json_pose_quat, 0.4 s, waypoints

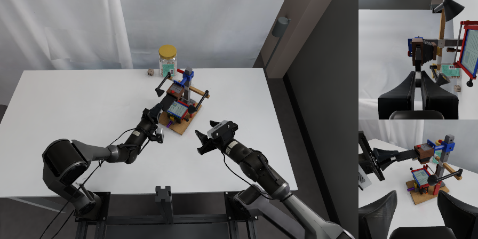R 217 -140 265, 73 53 -42, 58 -81 0, 59. L 332 31 221, 86 -50 5, 4 -2 -100, 7. Camera -142 -38 951, 50 -1 -87, -1 -100 1
{"right": {"position": [0.217, -0.140, 0.265], "rotation": [0.166, -0.803, -0.258, -0.511], "gripper": 0.059}, "left": {"position": [0.332, 0.031, 0.221], "rotation": [0.362, -0.343, 0.598, -0.627], "gripper": 0.007}}

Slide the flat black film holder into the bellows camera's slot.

{"right": {"position": [0.218, -0.140, 0.265], "gripper": 0.060}, "left": {"position": [0.333, 0.029, 0.222], "rotation": [0.362, -0.340, 0.600, -0.627], "gripper": 0.000}}
